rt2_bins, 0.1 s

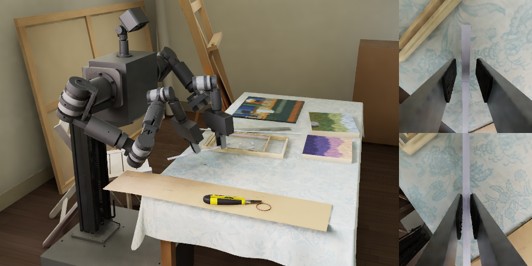R 319 20 85, 25 35 -90, 81 -59 0, 9. L 400 129 76, 9 11 -99, 81 -59 1, 26. Camera 951 -1677 823, -32 88 -34, 94 34 0

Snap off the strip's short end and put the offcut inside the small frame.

0 128 128 128 128 128 128 255 128 128 128 128 128 128 196
